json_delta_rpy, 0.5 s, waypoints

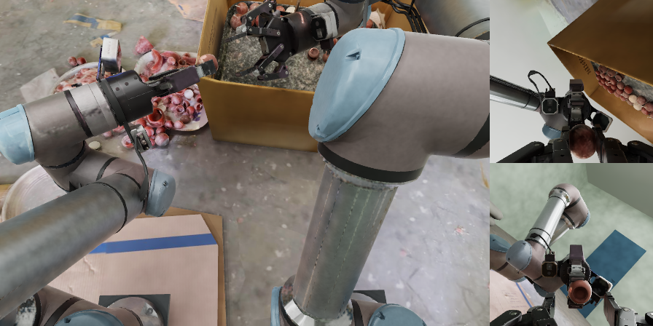R 480 5 471, -52 84 13, 65 29 70, 56. L 447 61 477, 52 -84 -15, 54 46 -70, 30. Camera 85 -2 900, 39 -1 -92, -2 -100 1

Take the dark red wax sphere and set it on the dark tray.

{"right": {"position": {"x": -0.8, "y": 2.0, "z": 0.0}, "rotation": {"roll": 0.4, "pitch": 0.2, "yaw": 0.0}, "grip": 0.65}, "left": {"position": {"x": 15.2, "y": -32.0, "z": -4.4}, "rotation": {"roll": -0.2, "pitch": -0.4, "yaw": -0.1}, "grip": 0.00}}
